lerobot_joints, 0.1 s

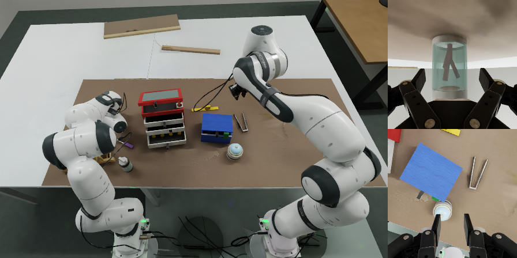R joints 24 -3 -2 -94 1 92 -2, 494 -162 359, 3 1 -100, 42 -91 0, 35. L joints 6 19 7 -121 137 152 27, 655 610 53, 70 54 -47, -61 79 0, 84. Camera -143 49 1130, 51 0 -86, 0 -100 -1
{"right_j1.pos": 24.2, "right_j2.pos": -3.0, "right_j3.pos": -2.1, "right_j4.pos": -93.9, "right_j5.pos": 0.7, "right_j6.pos": 92.4, "right_j7.pos": -1.8, "right_grip.pos": 40, "left_j1.pos": 6.5, "left_j2.pos": 19.5, "left_j3.pos": 6.8, "left_j4.pos": -121.5, "left_j5.pos": 136.8, "left_j6.pos": 151.8, "left_j7.pos": 26.7, "left_grip.pos": 96}

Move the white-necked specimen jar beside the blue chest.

{"right_j1.pos": 24.3, "right_j2.pos": -3.1, "right_j3.pos": -2.1, "right_j4.pos": -94.1, "right_j5.pos": 0.7, "right_j6.pos": 92.6, "right_j7.pos": -1.6, "right_grip.pos": 41, "left_j1.pos": 6.6, "left_j2.pos": 21.5, "left_j3.pos": 6.6, "left_j4.pos": -119.6, "left_j5.pos": 136.8, "left_j6.pos": 151.9, "left_j7.pos": 26.4, "left_grip.pos": 50}
